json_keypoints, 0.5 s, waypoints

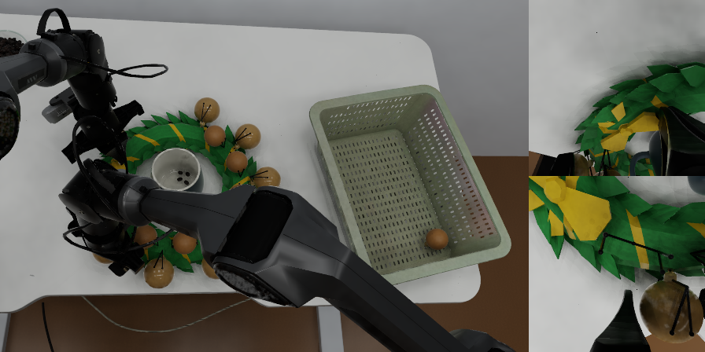R 237 144 38, 0 8 -100, -68 -73 -6, 64. L 402 139 45, -19 -22 -96, 65 -76 5, 0. Camera 5 0 850, 41 -13 -90, -5 -99 12
{"right": {"points": [237.2, 134.0, 157.1, 265.8, 174.7, 40.1, 208.8, 113.0, 35.0]}, "left": {"points": [424.7, 165.4, 159.7, 408.9, 131.6, 45.2, 395.9, 146.7, 44.2]}}

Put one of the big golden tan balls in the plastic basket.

{"right": {"points": [236.1, 136.4, 156.1, 244.2, 156.1, 37.4, 227.5, 138.0, 35.8]}, "left": {"points": [416.3, 171.1, 136.2, 397.5, 139.0, 21.6, 384.3, 154.4, 21.3]}}
